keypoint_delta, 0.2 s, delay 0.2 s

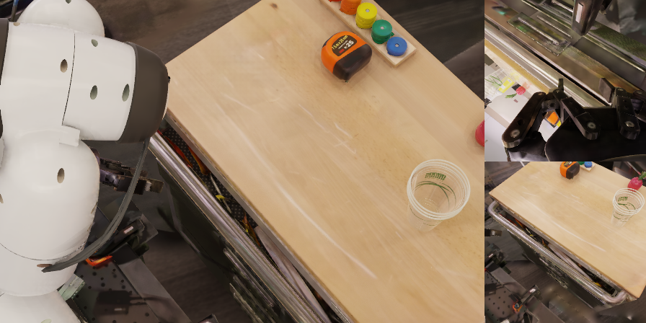R -162 1262 563, 81 58 6, -50 63 59, 60. Camera 1231, 0 90 43, 100 0 0

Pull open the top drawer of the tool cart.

R478533547486525501490499513
